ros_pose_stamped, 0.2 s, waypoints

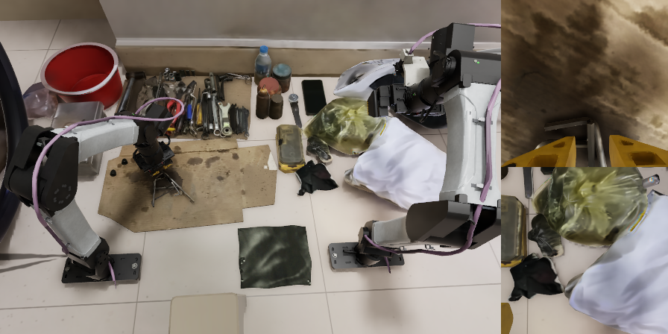R 274 -397 314, 46 3 -89, 3 -100 -2, 94. L 294 228 41, 10 4 -99, 56 -83 2, 20. Camera -180 -24 863, 49 -3 -87, -5 -100 1
right_pose: {position: {x: 0.2742, y: -0.3965, z: 0.3143}, orientation: {x: -0.971, y: -0.012, z: -0.237, w: 0.011}}
right_gripper: {position: 0.0944}
left_pose: {position: {x: 0.2940, y: 0.2283, z: 0.0412}, orientation: {x: -0.954, y: -0.294, z: -0.052, w: 0.004}}
left_gripper: {position: 0.0197}

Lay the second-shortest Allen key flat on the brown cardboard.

left_pose: {position: {x: 0.2999, y: 0.2256, z: 0.0420}, orientation: {x: -0.955, y: -0.291, z: -0.053, w: -0.013}}
left_gripper: {position: 0.0195}
